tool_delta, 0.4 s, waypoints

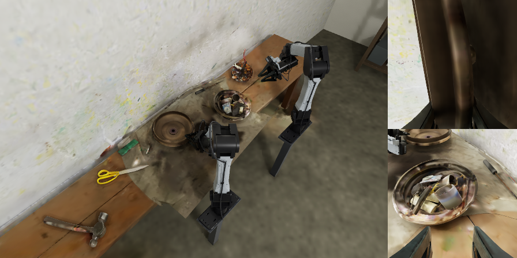R 370 1023 1109, -88 41 -26, -28 0 96, 37. L -26 1139 788, -83 30 47, 25 95 -17, 30. Camera 1182, 0 80 60, 100 0 0

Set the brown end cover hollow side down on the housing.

R500500500500500500499 L511497502499504498470
